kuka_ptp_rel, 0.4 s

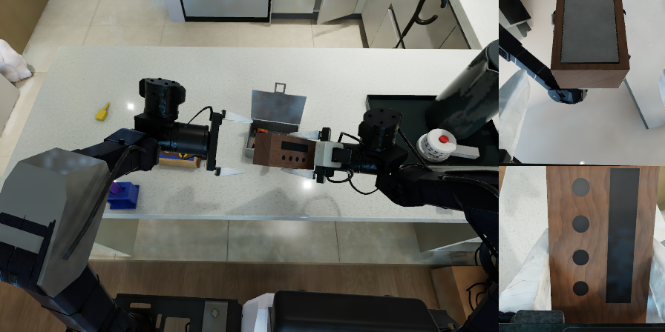R joints 29 115 -59 -35 45 -48, 349 3 180, 21 94 -26, 88 -7 46, 62. L joints -13 106 -66 -4 -70 -110, 342 97 213, 3 -98 -21, 87 -8 49, 91. Camera 72 74 691, 43 2 -90, 4 -100 0

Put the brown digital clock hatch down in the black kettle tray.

R: PTP_REL {A1 -3.52, A2 -0.95, A3 3.41, A4 -1.70, A5 -2.99, A6 4.17}
R: GRIP(21.8)
L: PTP_REL {A1 3.28, A2 -1.71, A3 -5.29, A4 13.39, A5 1.92, A6 14.26}
L: GRIP(91.2)
